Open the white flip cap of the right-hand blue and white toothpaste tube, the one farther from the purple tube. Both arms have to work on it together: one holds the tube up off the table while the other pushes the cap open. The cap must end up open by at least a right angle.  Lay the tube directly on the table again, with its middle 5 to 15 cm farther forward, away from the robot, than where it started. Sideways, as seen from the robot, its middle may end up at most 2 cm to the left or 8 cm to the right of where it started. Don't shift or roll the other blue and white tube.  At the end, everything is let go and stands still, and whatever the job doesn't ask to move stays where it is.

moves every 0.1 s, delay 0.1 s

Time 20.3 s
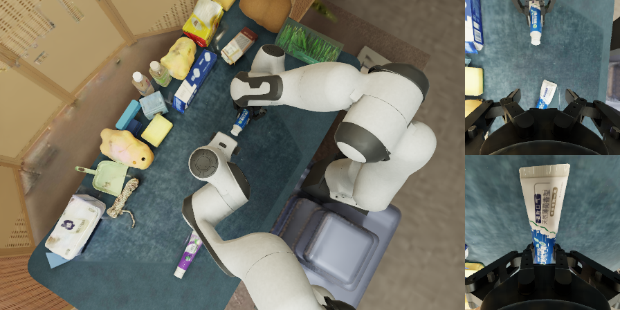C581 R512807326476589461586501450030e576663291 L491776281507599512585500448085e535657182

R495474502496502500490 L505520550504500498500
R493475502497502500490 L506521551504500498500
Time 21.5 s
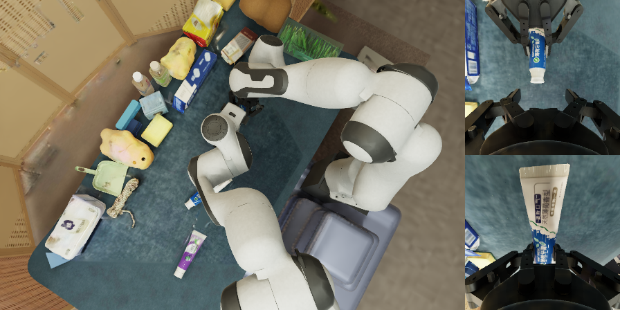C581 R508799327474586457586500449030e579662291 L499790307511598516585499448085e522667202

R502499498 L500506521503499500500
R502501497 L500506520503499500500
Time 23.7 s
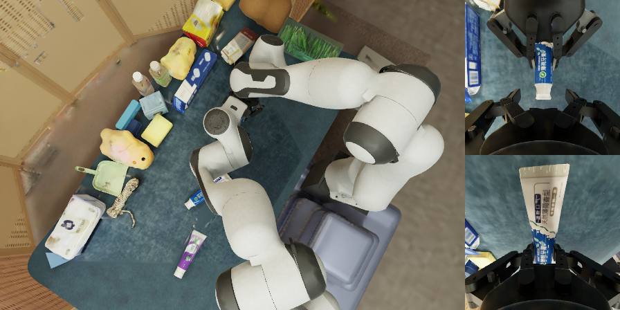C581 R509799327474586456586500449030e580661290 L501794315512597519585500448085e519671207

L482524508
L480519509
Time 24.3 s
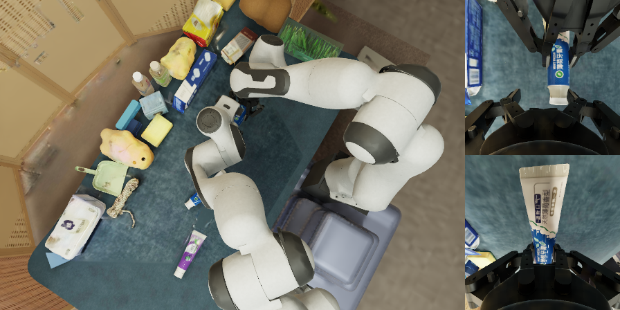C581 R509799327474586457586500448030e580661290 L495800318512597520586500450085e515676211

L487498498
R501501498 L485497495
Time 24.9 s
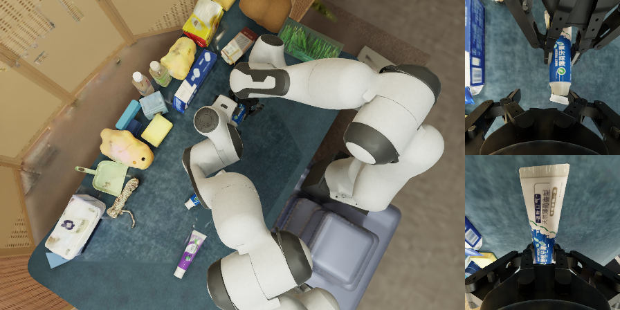C581 R508799328474587458585500448030e580661290 L493800318512597519586500450085e514677212

R503500497 L472494494
R503500497 L468494498
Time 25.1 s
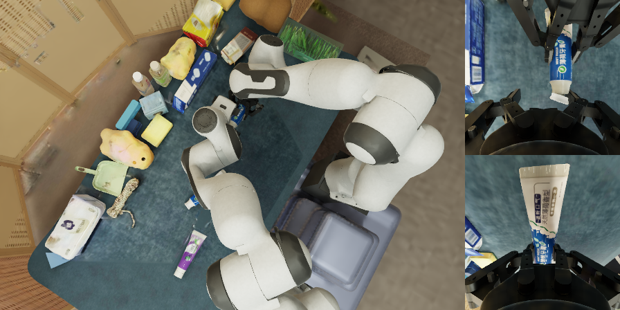C581 R508799327474587458585500447030e580661290 L493801317512597519586499449085e514677211

R504501497 L465494502
R505502497 L462495505
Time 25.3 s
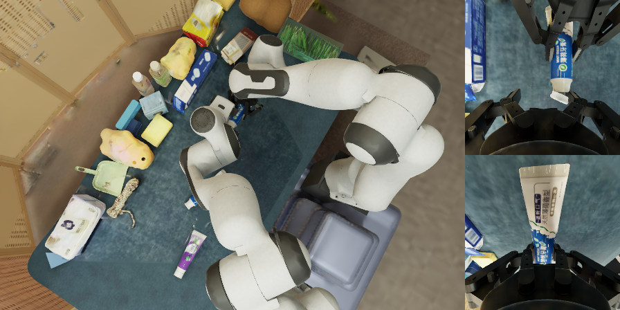C581 R507798328474587459585500447030e580661290 L491800317512598518586499449085e513677211

R506502495 L461495504
R505502494498497500490 L467496502
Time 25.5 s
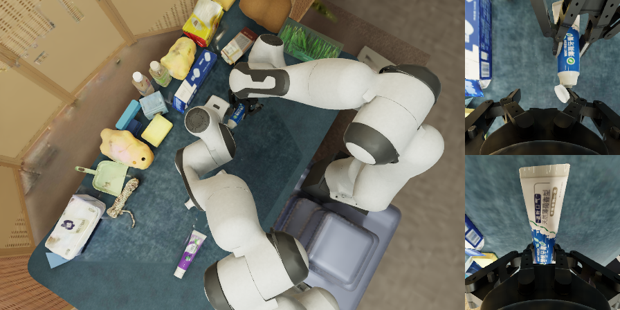C581 R508799328474587459585500447030e580661290 L486799317511597519586500450085e512677211

R502500496499497501490 L478488488
R500498498499497501490 L484479476499503499500
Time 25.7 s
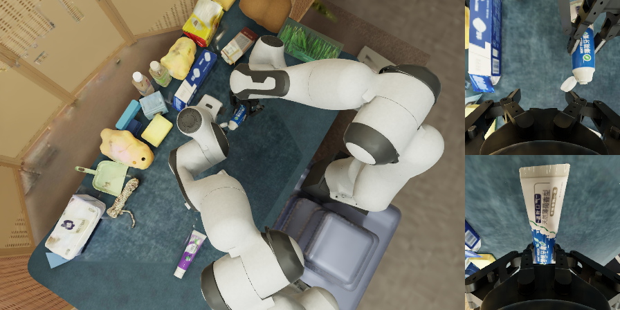C581 R509799327474587458585499447030e580661290 L481798318511597521587501450085e510678211

R499498499 L492464462498503499500
R499497500 L501451451499503499500
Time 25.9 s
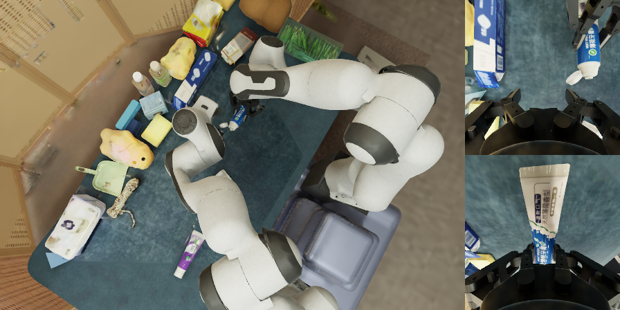C581 R509799327475587458585499447030e580661290 L477797316510597520587501450085e510677210

R499497500 L508457457499502499500
R499497500 L512468465
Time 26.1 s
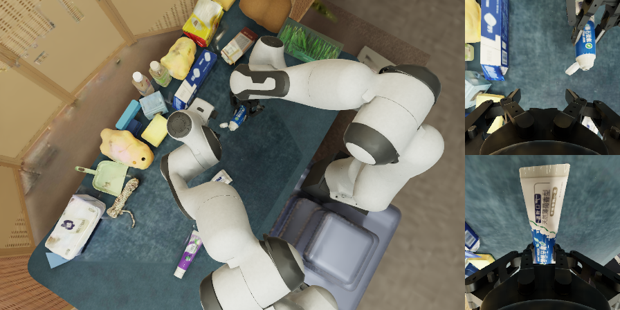C581 R509799327475587458585499447030e580661290 L475792312510597520587502450085e511674206

R499497500 L514483475499502498500
R499497500 L514493482499503497500
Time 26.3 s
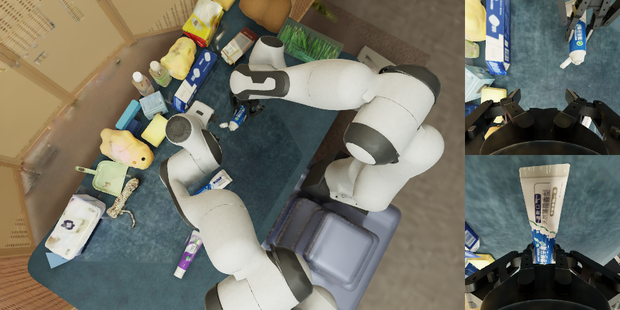C581 R509799327475587458585499447030e580661290 L475787309509598520587503450085e514671202

R499497500 L511498486499503497500
R499498501 L509498487499502497500
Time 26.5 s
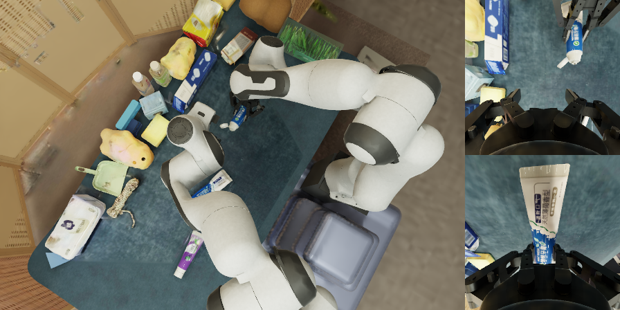C581 R509799326475587458585499448030e580661290 L476786308509598520587502450085e515670201

R499499502 L508497489499502497500
R499499502 L507496489499502497500
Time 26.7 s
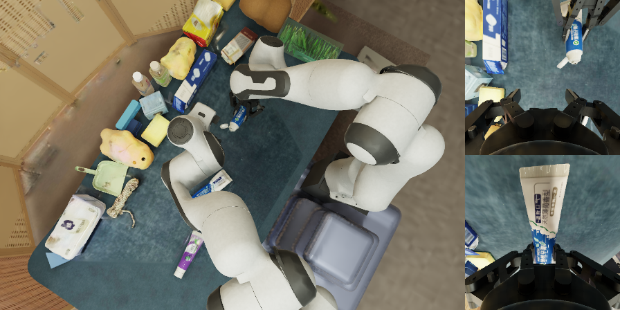C581 R509799326475587457586500449030e581661290 L476787307509598520586502450085e515670201

R499500503 L507496490500502498500
R499500503 L507496490500502498500
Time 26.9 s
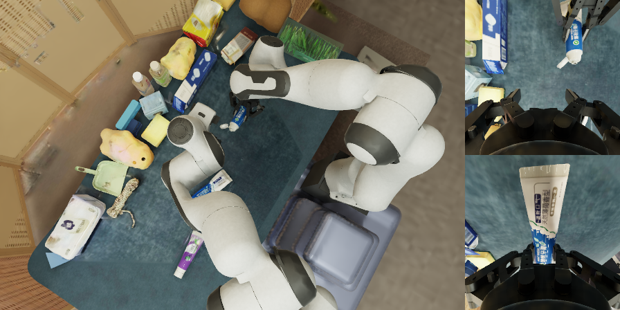C581 R509799326475587457586500449030e581661290 L476787307509598519586502450085e515670201

R499500503 L507496490500502498500
R499500503 L507496490500502498500
R499500503 L507495490500502498500
R499500503 L507495490500502498500
R499500503 L506495491
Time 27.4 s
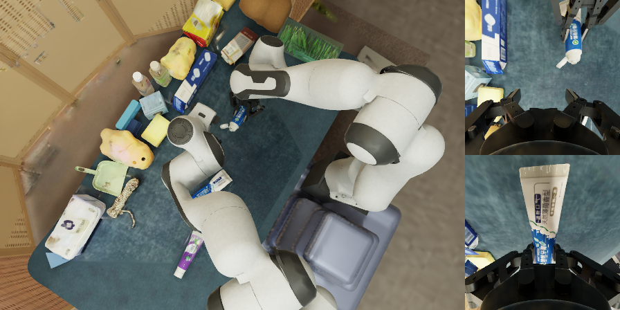C581 R509799326475587457586500449030e581661290 L477787307510598519586501450085e515669201

R499501502 L505495491
L505496492
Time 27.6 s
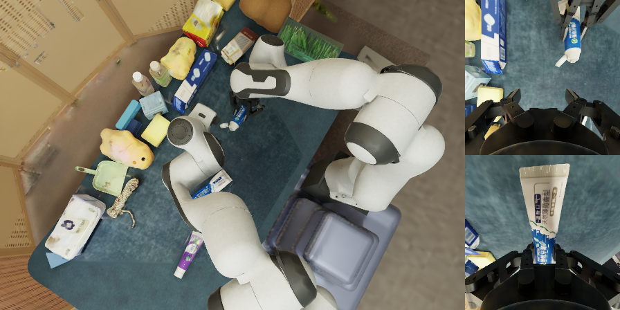C581 R509798327474587457586500449030e581661290 L477787307510598520586501449085e515669201

L505496492
R499502499 L505496492
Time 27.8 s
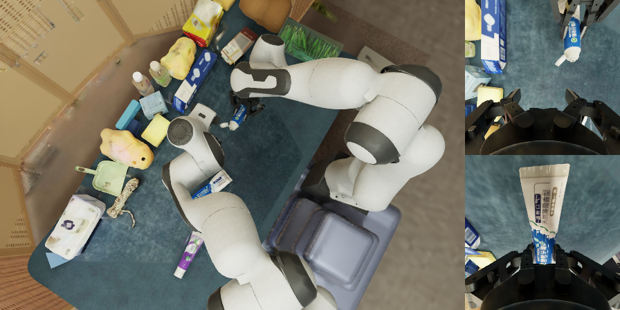C581 R509798327474586457586500449030e581661290 L477787307510598519586501449085e515669201

R499502499 L505496493
R499502499 L505496493
R499502499 L505496493
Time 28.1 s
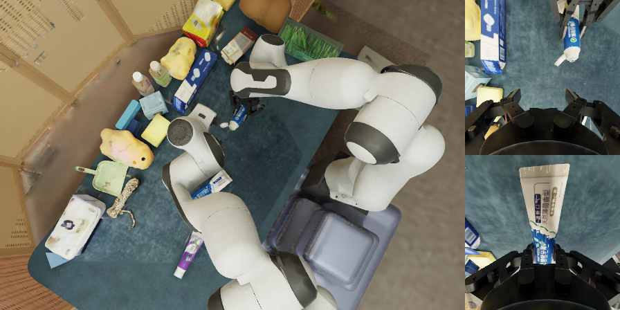C581 R509798327474586457586500449030e581661290 L477787306510598520586501449085e515669201

R499502499 L504496494
R499502500 L504496494
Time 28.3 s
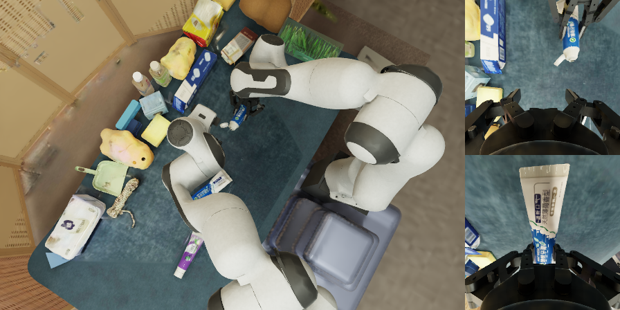C581 R509798327474586457586500449030e581661290 L477786306510598520586501449085e515669201

L504497495
R500502501 L503497495
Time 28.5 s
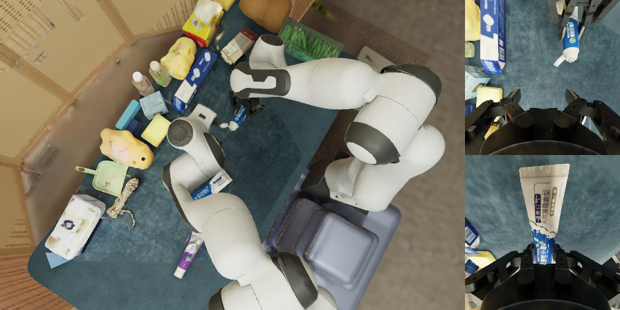C581 R509798327474586457586500449030e581661290 L477786306510598520586501449085e515669200

R500502501 L503497495
R500502501 L503497495
R500502501 L503497495
R500502501 L504497495
R500502501 L503497495
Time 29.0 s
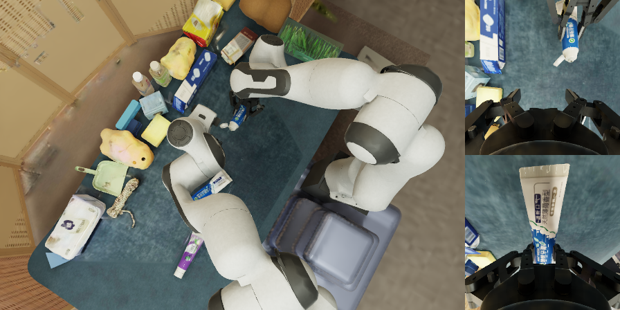C581 R509798326474586457586500449030e581661290 L477786306511597520586501449085e515669200

L502498496
L502499497
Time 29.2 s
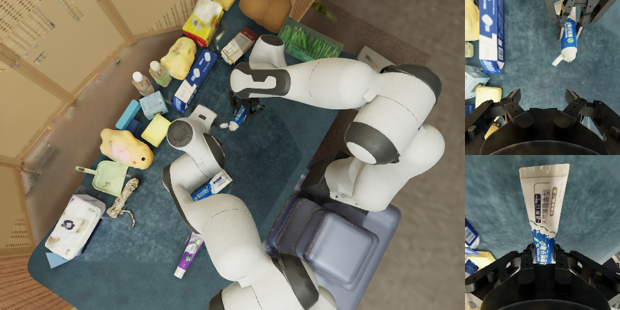C581 R509798327475586457586500449030e581661290 L478786305511597519586501449085e515668200

L501500498
hold
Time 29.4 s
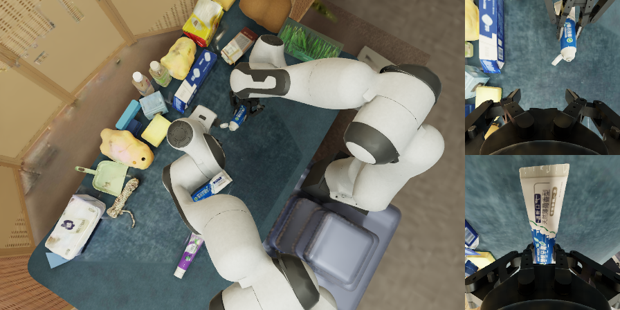C581 R509799327475586457586500449030e580661290 L478786305511597519586501449085e516668200

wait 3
R495513503503501498490
R492524506506501497490
R491528507507501496490
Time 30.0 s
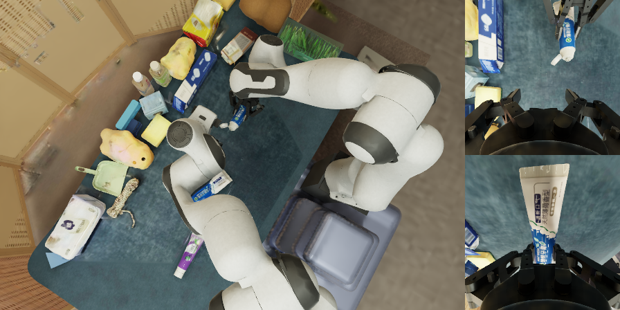C581 R509799327475587457586500449030e579662290 L478786305511597519586500448085e516668200

R491532506507501496490
R493530505507501496490
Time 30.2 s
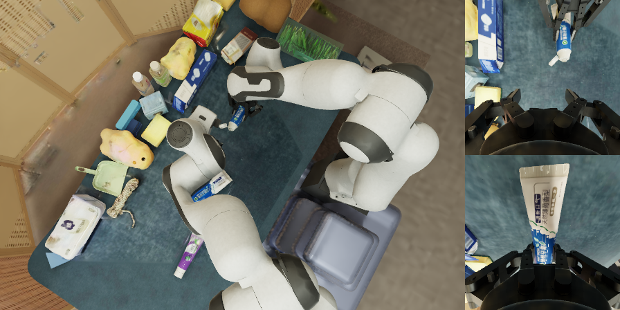C581 R508803328477588459586499450030e577663291 L478786305511597519586500448085e516668200

R493526504507502497490
R494522503506502498490
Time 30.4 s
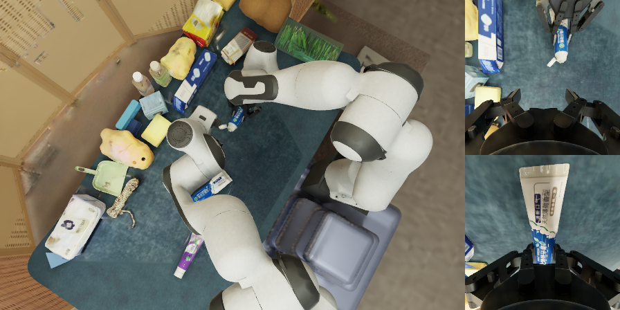C581 R508808328479590461587499450030e574665292 L478786305511597519586500448085e516668200

R494517502506502498490
R494514502505502499490
